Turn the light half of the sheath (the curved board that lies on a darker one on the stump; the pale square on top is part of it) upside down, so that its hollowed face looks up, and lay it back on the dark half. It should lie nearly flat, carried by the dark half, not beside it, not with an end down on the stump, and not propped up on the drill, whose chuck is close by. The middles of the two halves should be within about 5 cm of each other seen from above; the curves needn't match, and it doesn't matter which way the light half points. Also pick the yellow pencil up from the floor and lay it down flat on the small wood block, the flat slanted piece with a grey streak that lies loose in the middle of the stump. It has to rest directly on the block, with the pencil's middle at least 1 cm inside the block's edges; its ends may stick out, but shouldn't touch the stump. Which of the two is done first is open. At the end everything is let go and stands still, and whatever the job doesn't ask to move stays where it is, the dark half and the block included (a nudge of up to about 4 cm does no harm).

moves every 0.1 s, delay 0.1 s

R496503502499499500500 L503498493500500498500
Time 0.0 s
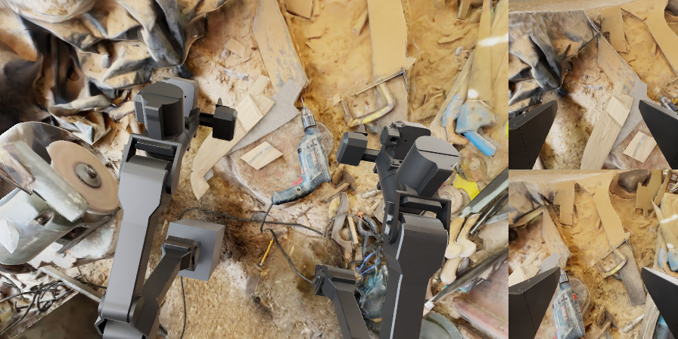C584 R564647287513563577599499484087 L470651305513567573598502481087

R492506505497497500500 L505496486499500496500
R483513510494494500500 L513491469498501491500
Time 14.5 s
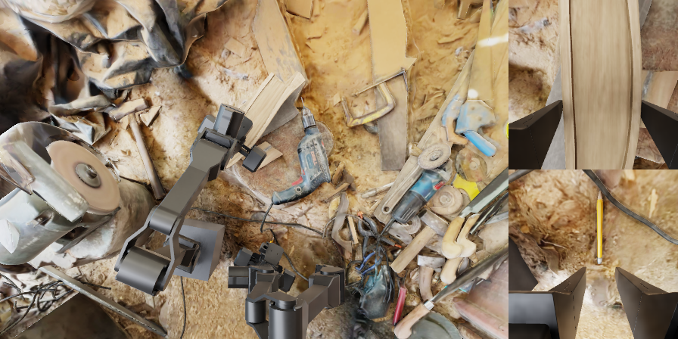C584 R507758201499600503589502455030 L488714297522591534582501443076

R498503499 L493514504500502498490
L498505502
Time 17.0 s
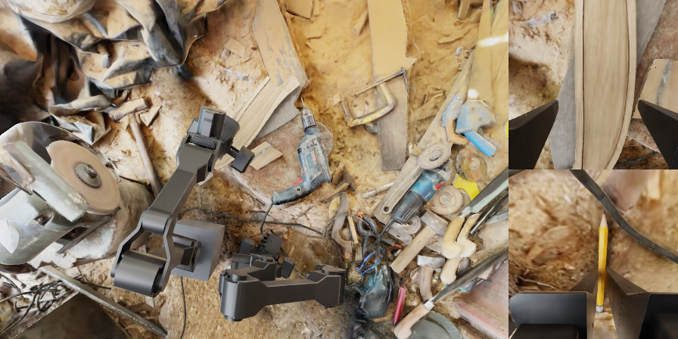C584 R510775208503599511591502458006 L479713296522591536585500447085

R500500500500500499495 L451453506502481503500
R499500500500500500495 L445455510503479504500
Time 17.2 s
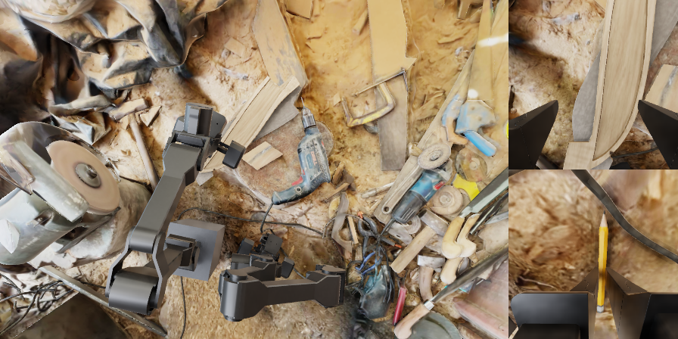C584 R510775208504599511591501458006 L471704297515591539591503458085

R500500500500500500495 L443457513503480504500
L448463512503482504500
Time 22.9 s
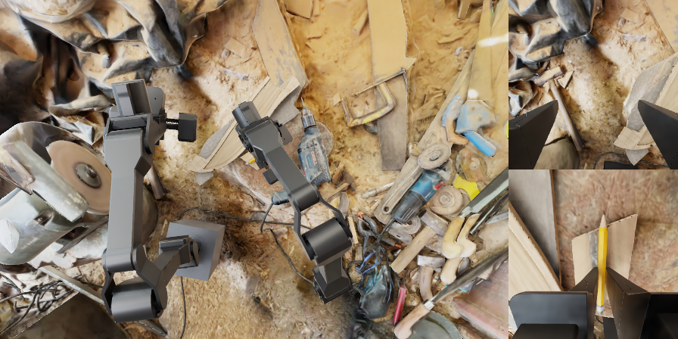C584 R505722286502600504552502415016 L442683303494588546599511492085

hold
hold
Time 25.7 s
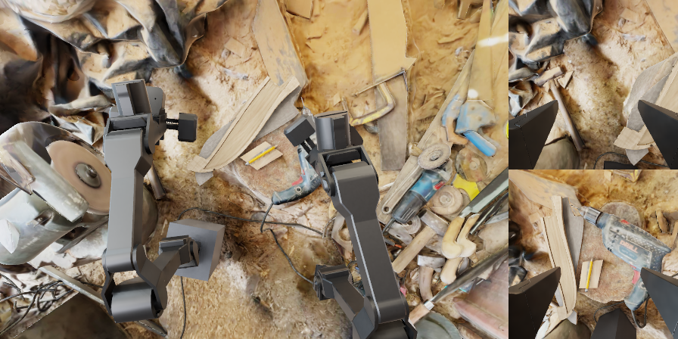C584 R534677283493591540563536431086 L442683303494588546599511492085

hold
hold
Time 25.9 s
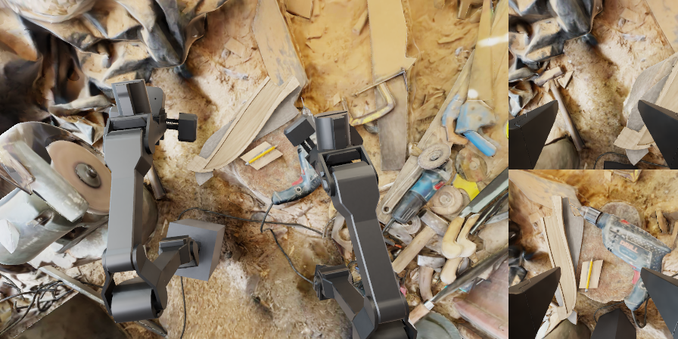C584 R534677283493591540563536431086 L442683303494588546599511492085

hold
hold
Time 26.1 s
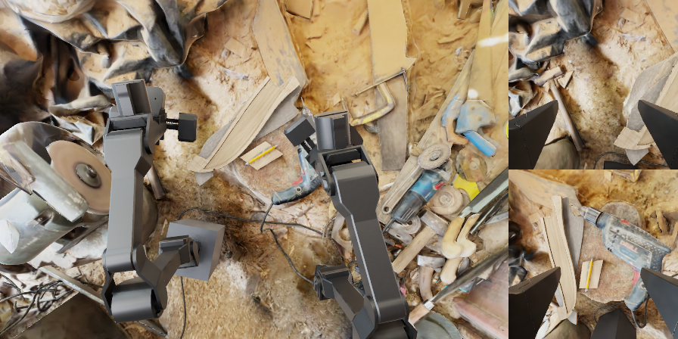C584 R534677283493591540563536431086 L442683303494588546599511492085

hold
hold
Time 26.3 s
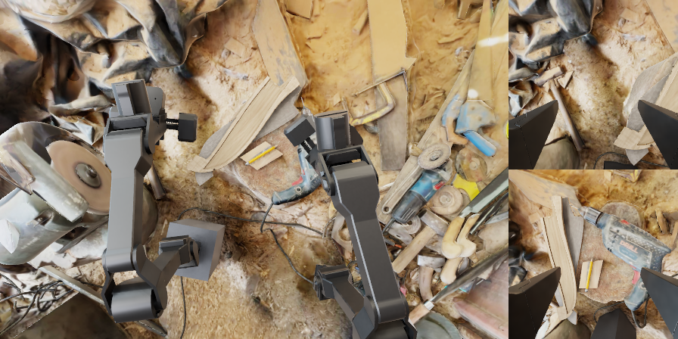C584 R534677283493591540563535431086 L442683303494588546599511492085

hold
hold
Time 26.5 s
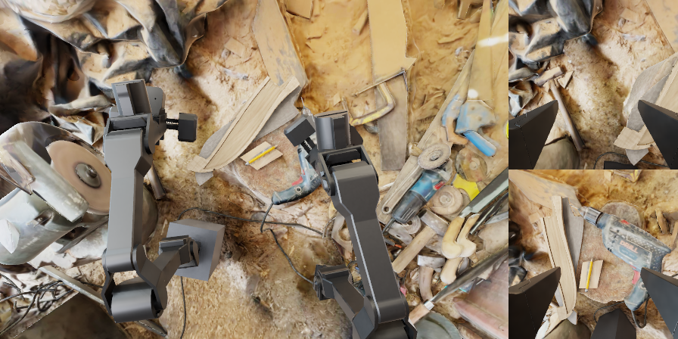C584 R534677283493591540563535431086 L442683303494588546599511492085

hold
hold
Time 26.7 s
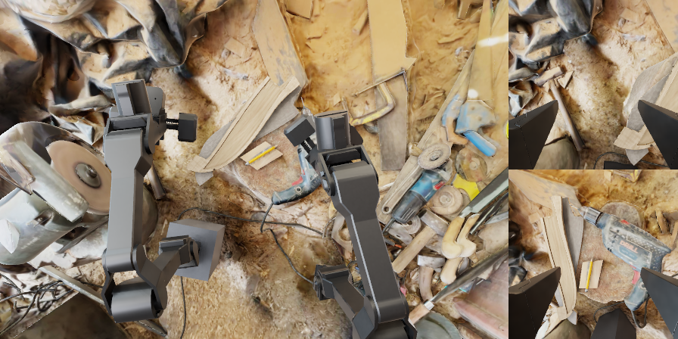C584 R534677283493591540563535431086 L442683303494588546599511492085

done
